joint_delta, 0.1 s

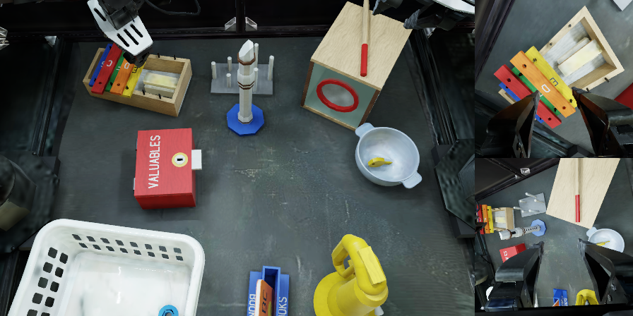R joints -19 -27 13 -19 81 87, 148 -211 332, 43 24 -87, -19 -92 -35, 45. L joints 46 3 23 5 56 4, 278 226 109, 15 -5 -99, -77 -63 -8, 43. Camera -296 21 770, 45 -1 -89, -2 -100 -1

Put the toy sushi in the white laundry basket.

L484522467487526598501
